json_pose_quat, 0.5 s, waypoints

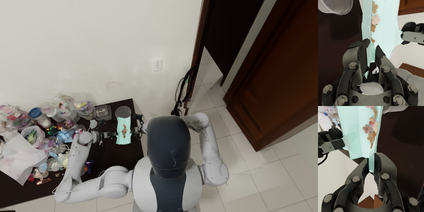R 380 223 200, 16 74 -65, 14 -67 -73, 8. L 376 337 201, 33 -69 -64, -10 -70 70, 8. Camera -110 32 1349, 52 -3 -85, -8 -100 -1
{"right": {"position": [0.380, 0.223, 0.200], "rotation": [0.406, -0.908, -0.031, -0.100], "gripper": 0.008}, "left": {"position": [0.376, 0.337, 0.201], "rotation": [0.384, 0.906, 0.019, 0.175], "gripper": 0.008}}

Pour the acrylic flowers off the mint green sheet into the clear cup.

{"right": {"position": [0.407, 0.228, 0.199], "rotation": [0.408, -0.906, -0.025, -0.112], "gripper": 0.000}, "left": {"position": [0.406, 0.342, 0.201], "rotation": [0.387, 0.905, 0.007, 0.176], "gripper": 0.000}}
